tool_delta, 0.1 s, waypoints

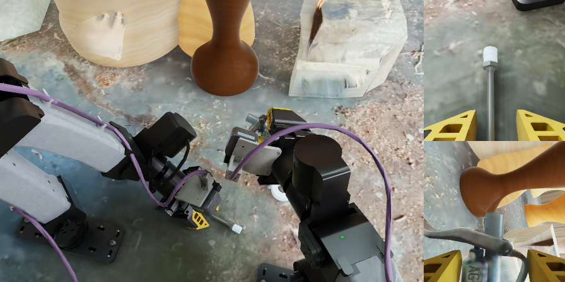R 94 539 335, -28 31 91, 29 -87 39, 48. L -7 696 233, 67 63 -40, -50 -1 -86, 28. Camera 708, 0 87 50, 100 0 0

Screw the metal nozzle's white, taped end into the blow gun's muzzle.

R500499500500500501482 L499494503502497498497
